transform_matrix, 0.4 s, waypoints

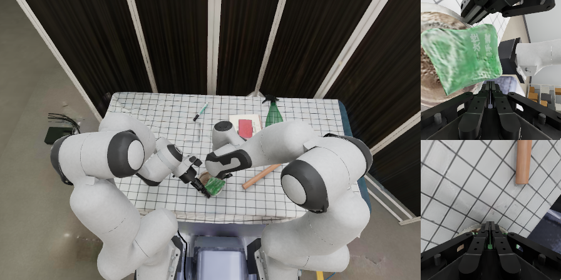R 329 -20 78, -23 -5 -97, -82 -53 22, 1. L 237 51 78, -51 -67 -54, -47 -31 83, 1. Camera -86 44 1150, 49 0 -87, 2 -100 1
right matrix: 0.528 -0.819 -0.226 0.329 -0.846 -0.531 -0.050 -0.020 -0.079 0.217 -0.973 0.078; gripper: 0.001
left matrix: 0.719 -0.473 -0.509 0.237 -0.676 -0.306 -0.670 0.051 0.161 0.826 -0.540 0.078; gripper: 0.001

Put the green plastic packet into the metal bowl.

right matrix: 0.546 -0.800 -0.249 0.348 -0.833 -0.551 -0.058 -0.066 -0.091 0.239 -0.967 0.117; gripper: 0.000
left matrix: 0.775 -0.475 -0.418 0.243 -0.618 -0.429 -0.659 0.068 0.134 0.769 -0.625 0.115; gripper: 0.000
